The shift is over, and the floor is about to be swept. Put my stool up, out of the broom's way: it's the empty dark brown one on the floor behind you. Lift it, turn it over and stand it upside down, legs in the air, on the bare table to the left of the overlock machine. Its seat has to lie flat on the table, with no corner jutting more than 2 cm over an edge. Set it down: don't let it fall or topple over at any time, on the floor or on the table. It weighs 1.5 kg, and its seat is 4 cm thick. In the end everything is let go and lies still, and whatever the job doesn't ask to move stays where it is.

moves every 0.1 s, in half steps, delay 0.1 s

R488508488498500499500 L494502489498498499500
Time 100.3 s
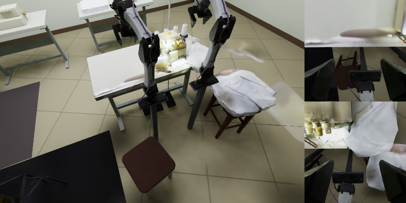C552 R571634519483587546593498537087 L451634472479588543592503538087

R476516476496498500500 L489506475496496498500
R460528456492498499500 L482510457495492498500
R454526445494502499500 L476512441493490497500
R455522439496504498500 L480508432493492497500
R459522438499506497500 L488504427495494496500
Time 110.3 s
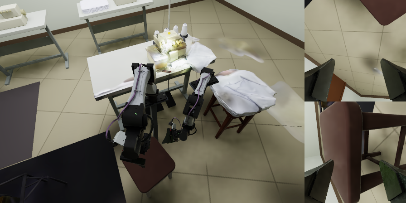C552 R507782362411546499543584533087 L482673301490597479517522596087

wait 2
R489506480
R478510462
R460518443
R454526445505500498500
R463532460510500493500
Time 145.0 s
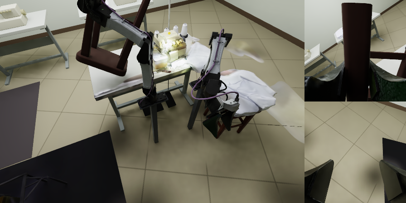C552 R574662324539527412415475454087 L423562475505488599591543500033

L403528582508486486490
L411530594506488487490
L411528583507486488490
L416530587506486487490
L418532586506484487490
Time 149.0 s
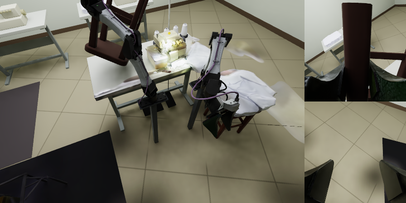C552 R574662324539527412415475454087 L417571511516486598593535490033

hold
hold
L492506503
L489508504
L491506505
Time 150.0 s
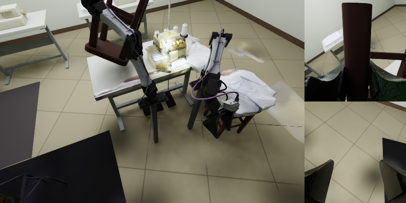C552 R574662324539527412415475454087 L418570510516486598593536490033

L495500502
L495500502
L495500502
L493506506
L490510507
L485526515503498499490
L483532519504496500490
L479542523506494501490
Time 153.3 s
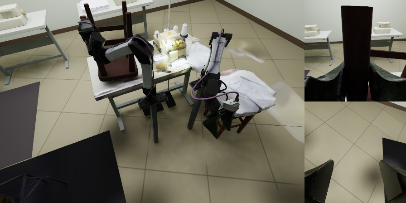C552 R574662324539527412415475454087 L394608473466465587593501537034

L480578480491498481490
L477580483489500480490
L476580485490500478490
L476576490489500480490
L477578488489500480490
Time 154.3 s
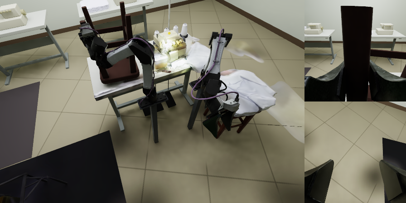C552 R574662324539527412415475454087 L394611468462464585592498540034

L479570497487502481490
L479570497487502481490
L480566500488504482490
L484560506488504484490
L487554510489506484490
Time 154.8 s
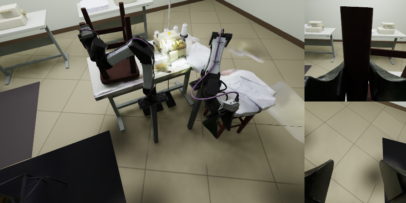C552 R574662324539527412415475454087 L393613467460465585591496542034

L488550512491506485490
L492546514492506488490
L494542515492506488490
L499534513493506490490
L502528514495508491490
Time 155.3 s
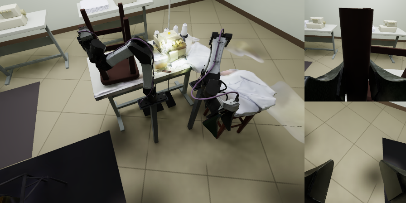C552 R574662324539527412415475454087 L391616466457468585590494543035

L506518511496508494490
L507512510498506495490
L507510510498506495490
L507510510498506495490
L507510510500506496490
L507510510500506496490
L507510510500506496490
L505510509500506496490
L507510510500506496490
L506510507500504496490
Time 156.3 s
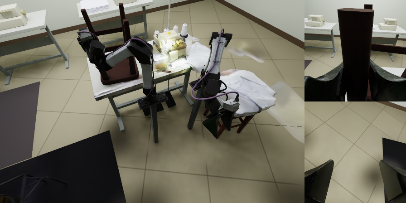C552 R574662324539527412415475454087 L390618466458470585590494542035

L504510506500504496490
L501510503498504495490
L502510501
L500510500
L500510500
L500510500
L500508500
L500508500
L500510500
L502510501
L500510500
L500508500500502496540
L500510500498502495540
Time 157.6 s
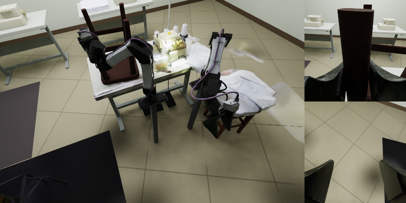C552 R574662324539527412415475454087 L391618467459470586591495541037

L498508499500500496540
L476486481509484495514
L466478474511478494511
L467478475513478495505
L467478477511478494500
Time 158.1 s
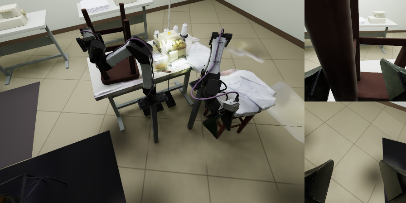C552 R574662324539527412415475454087 L396622471469475592595497531086

L468480477511480496500
L473482482511482496500
L490472469509486500500
L505464454507490499500
L520456443504496500500
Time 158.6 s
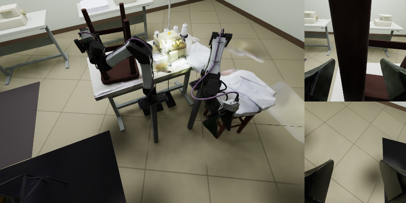C552 R574662324539527412415475454087 L392621467461473588592493538086

L532454446
L540464459
L539476471499508502500
L533484484497508501500
L533486488498510504500
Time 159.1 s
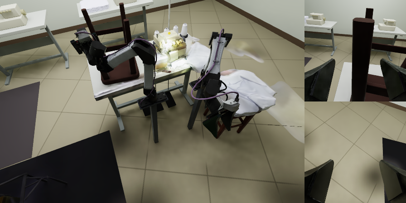C552 R574662324539527412415475454087 L393614456456471585590491543086

L533484490498508505500
L531484490498508505500
L533480490497508507500
L533480490496508509500
L531480490498506510500
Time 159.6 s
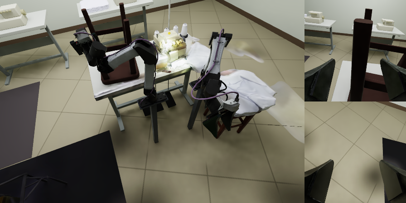C552 R574662324539527412415475454087 L395613453457472586590488542086

L530478491498506510500
L529480498498506510500
L528484501497506512500
L524486504495506511500
L523488503496506509500
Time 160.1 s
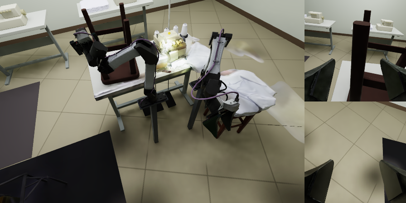C552 R574662324539527412415475454087 L396611451457471586590488541086

L522488505496506509500
L520488504498504510500
L518488504498504510500
L512492503499502506500
L505500502
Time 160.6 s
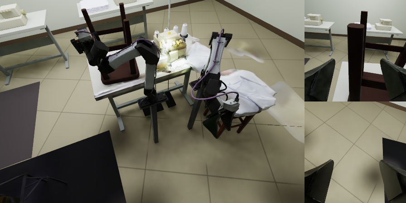C552 R574662324539527412415475454087 L398610451460471587591492540086

L502504501
L500504500
hold
hold
hold
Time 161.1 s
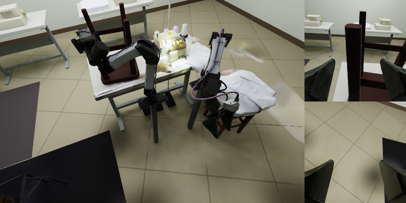C552 R574662324539527412415475454087 L399610451460471587592493539086

hold
hold
hold
hold
hold
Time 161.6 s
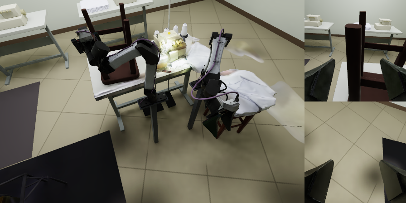C552 R574662324539527412415475454087 L399610451460471587592493539086

hold
hold
hold
hold
hold
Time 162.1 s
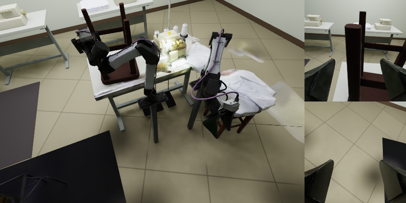C552 R574662324539527412415475454087 L399610451460471587592493539086

done
